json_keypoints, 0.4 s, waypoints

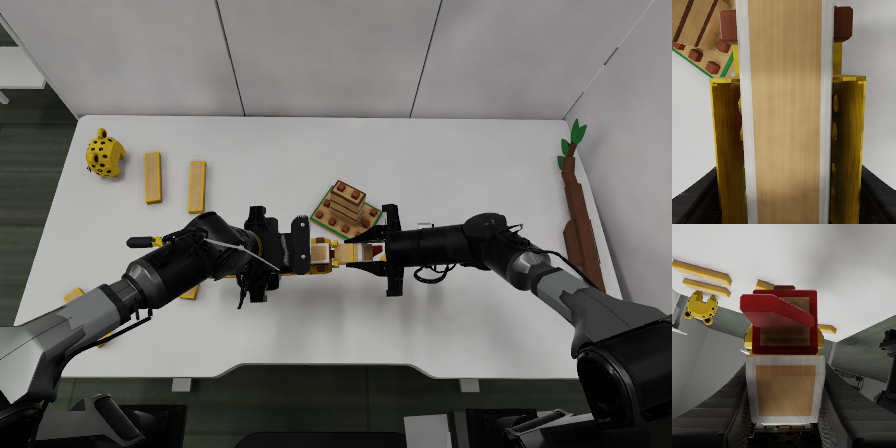R 278 -40 172, 12 83 -54, -95 -5 -29, 31. L 271 96 167, 30 -19 -93, -95 -6 -30, 63. Camera 4 -2 856, 43 -1 -90, 2 -100 2
{"right": {"points": [263.4, -140.1, 236.4, 302.0, -38.6, 179.3, 253.3, -41.3, 164.3]}, "left": {"points": [234.4, 118.7, 279.2, 231.3, 93.8, 154.8, 310.0, 98.6, 179.3]}}

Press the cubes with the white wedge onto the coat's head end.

{"right": {"points": [261.1, -132.5, 236.8, 283.2, -30.9, 176.1, 264.1, -32.1, 170.4]}, "left": {"points": [237.2, 112.4, 295.6, 259.3, 80.2, 180.2, 298.8, 83.3, 194.6]}}
